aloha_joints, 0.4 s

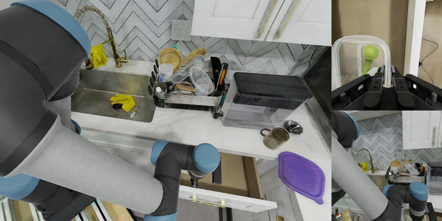R joints -232 -62 117 -144 -81 -2, 457 -304 -17, 11 10 -99, -76 -63 -15, 11. Camera 227 -385 678, 42 47 -77, 75 -66 0
[-4.047, -1.088, 2.043, -2.519, -1.419, -0.032, 0.13]

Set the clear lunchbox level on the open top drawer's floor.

[-3.979, -0.805, 2.056, -2.823, -1.418, 0.037, 0.00]
